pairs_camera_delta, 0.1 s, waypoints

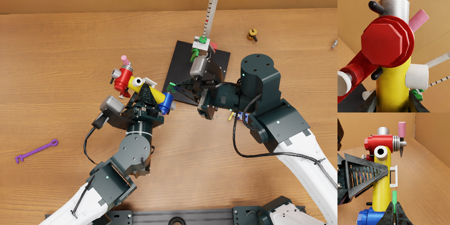R 22 -57 647, -90 -20 38, 33 -89 32, 3. L -61 -52 673, 4 -92 38, 58 -29 -76, 28. Camera 928, 0 -32 -95

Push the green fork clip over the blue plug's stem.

R: position x=-2 y=+1 z=+8 rotation rx=+0.0 ry=+0.5 rz=+0.0 grip=-3 | L: position x=+0 y=+0 z=+0 rotation rx=-0.1 ry=-0.2 rz=+0.1 grip=-28
